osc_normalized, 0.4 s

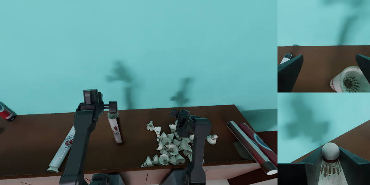R 462 -343 161, 83 -47 -31, -52 -84 -13, 25. L 351 237 443, 77 3 -64, 1 -100 -2, 86. Camera -89 48 983, 70 -3 -71, -5 -100 -1

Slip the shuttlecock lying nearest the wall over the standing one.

[-0.008, -0.005, -0.099, -0.191, -0.005, 0.060, 0.46, 0.000, 0.000, 0.000, 0.000, 0.000, 0.000, -1.00]
